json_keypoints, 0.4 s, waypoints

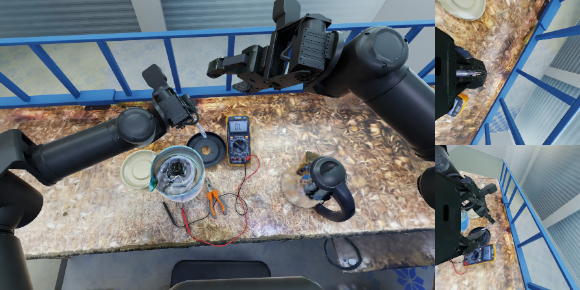R 562 13 333, 42 55 -72, 6 -81 -58, 72. L 615 120 139, 58 -4 -81, 44 -83 36, 3. Camera 160 19 747, 47 0 -88, 1 -100 0
{"right": {"points": [512.4, -53.2, 419.6, 559.3, 50.2, 359.7, 565.1, -24.0, 306.3]}, "left": {"points": [545.5, 125.5, 237.2, 620.0, 110.7, 143.6, 609.8, 130.0, 135.3]}}

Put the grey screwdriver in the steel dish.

{"right": {"points": [512.4, -53.1, 419.7, 559.3, 50.5, 359.9, 565.1, -24.0, 306.2]}, "left": {"points": [479.3, 270.2, 187.9, 520.6, 275.3, 74.9, 510.8, 292.7, 73.9]}}
